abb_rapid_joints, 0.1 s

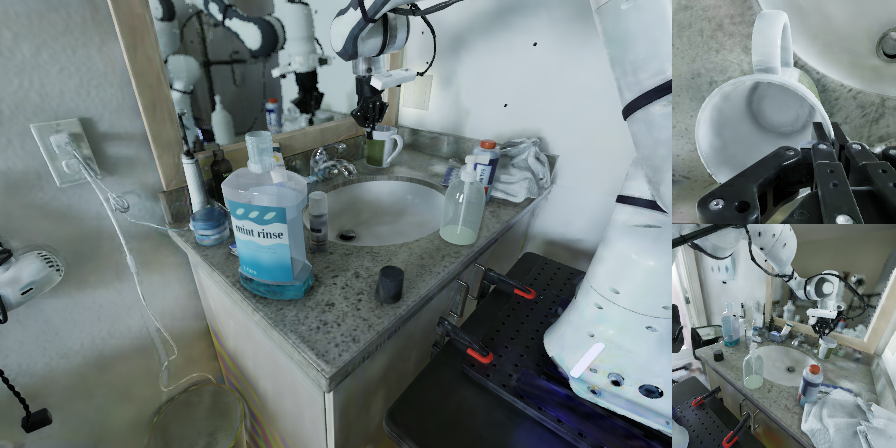R joints 7 32 -31 -90 12 120 -19, 656 -228 121, -1 -10 -99, 11 99 -10, 6. Camera 49 535 379, 61 -61 -50, -71 -70 -1
MoveAbsJ [7.5,32.1,-30.7,-90.0,11.6,119.6,-19.5], vmax, fine, tool0;
g_MoveTo 6.3;

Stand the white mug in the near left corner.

MoveAbsJ [7.8,31.5,-31.3,-88.5,10.3,117.4,-19.1], vmax, fine, tool0;
g_MoveTo 0.1;
